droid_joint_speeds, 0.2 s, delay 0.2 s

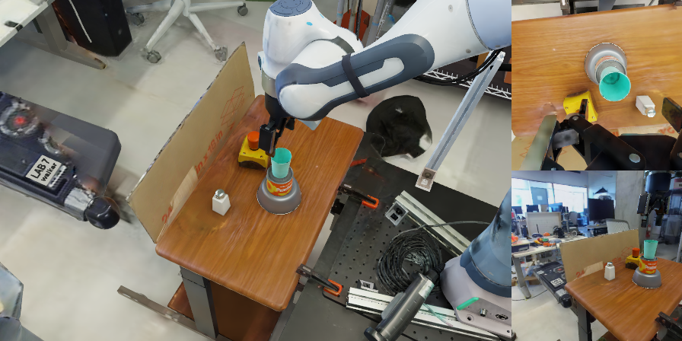R joints 9 1 -11 -132 2 132 -3, 508 -16 226, -1 2 -100, 0 100 2, 88. Camera 233 574 1013, 29 -51 -81, -87 -50 0

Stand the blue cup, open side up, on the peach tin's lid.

[0.00, 0.02, 0.01, 0.02, 0.01, -0.02, 0.03, 0.00]
